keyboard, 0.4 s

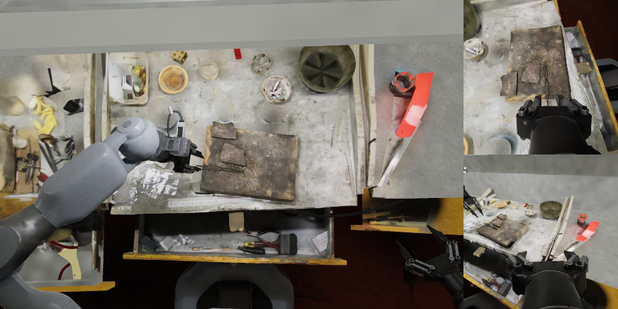R 451 982 -22, -32 60 74, 92 2 39, 90. L -94 1114 179, 42 91 -5, -14 1 -99, 34. Camera 1215, 0 98 18, 100 0 0

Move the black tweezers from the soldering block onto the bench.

L> d10 f7 x1
